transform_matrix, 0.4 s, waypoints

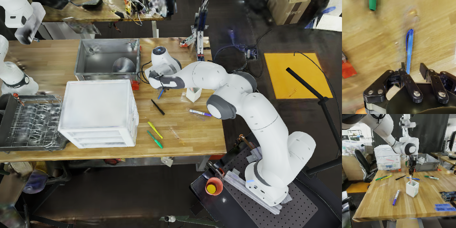R 738 58 36, -3 -1 -100, -89 -46 3, 40. Camera 114 499 1229, 34 -28 -90, -62 -78 1
matrix: 0.464 -0.885 -0.027 0.738 -0.886 -0.464 -0.015 0.058 0.000 0.031 -1.000 0.036; gripper: 0.040

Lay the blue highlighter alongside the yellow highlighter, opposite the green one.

matrix: 0.473 -0.881 -0.005 0.744 -0.881 -0.473 -0.002 0.059 0.000 0.005 -1.000 -0.002
